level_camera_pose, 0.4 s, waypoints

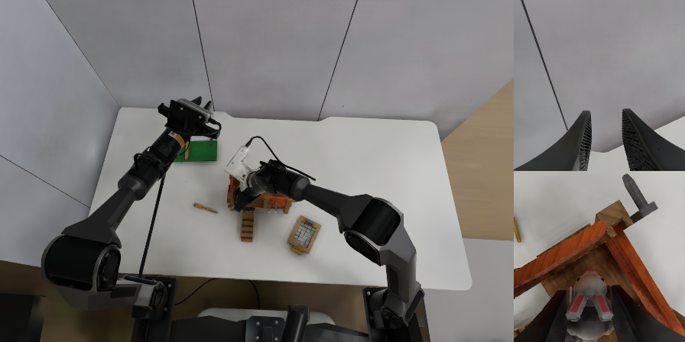R -34 866 331, -32 93 19, 53 1 85, 30. L -136 656 492, 40 22 89, 90 9 -42, 23. Camera 968, 1 91 42, 100 -1 0
R492717333468593519553501585030 L466664373540522589590509458023

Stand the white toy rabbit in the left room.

R492718333468593518553501585026 L466664373540523589590509458023
